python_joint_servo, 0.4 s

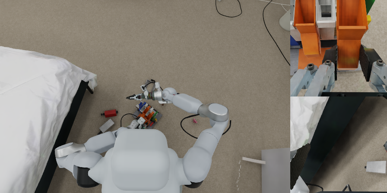R joints 4 56 -71 76 112 -21 -39, 452 113 341, -2 98 -19, 41 -17 -90, 100. L joints 46 -50 41 -103 -43 21 -20, 332 -24 125, 48 -52 -71, -68 -73 8, 28. Camera 43 -14 1495, 34 0 -94, 1 -100 0
right.servo_j([0.077, 0.972, -1.235, 1.320, 1.959, -0.365, -0.689])
right.gripper.move(0.100)
left.servo_j([0.795, -0.879, 0.710, -1.803, -0.756, 0.371, -0.343])
left.gripper.move(0.028)

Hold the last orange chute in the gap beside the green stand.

right.gripper.move(0.101)
left.servo_j([0.811, -0.924, 0.726, -1.800, -0.750, 0.382, -0.462])
left.gripper.move(0.015)
